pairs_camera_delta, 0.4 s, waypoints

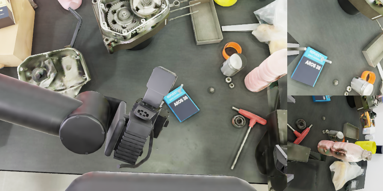R 341 97 634, -20 -59 78, 97 -21 9, 107. L 37 27 721, 27 -23 93, 88 45 -15, 6. Camera 778, 0 -29 -96

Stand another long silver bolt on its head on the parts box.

L: position x=+25 y=+5 z=+5 rotation rx=+16.6 ry=+14.4 rz=+10.3 grip=-6
